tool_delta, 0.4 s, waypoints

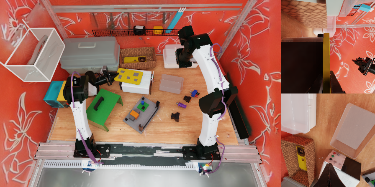R 209 606 557, -3 92 39, 12 39 -91, 0. L -174 762 608, 90 -1 43, -2 -100 1, 7. Camera 845, -2 86 51, 100 2 0

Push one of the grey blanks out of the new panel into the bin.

R500500500500500500500 L475577518501502498493
